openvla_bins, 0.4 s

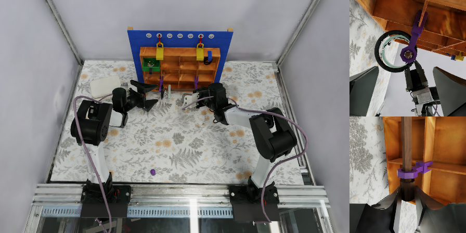R 128 -126 1069, -47 -43 77, 1 -88 -48, 21. L -98 -111 1060, 65 -53 55, 2 -71 -71, 89. Camera 981, 0 -50 -87

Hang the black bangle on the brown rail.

127 127 128 128 127 127 109 128 128 128 128 128 128 247
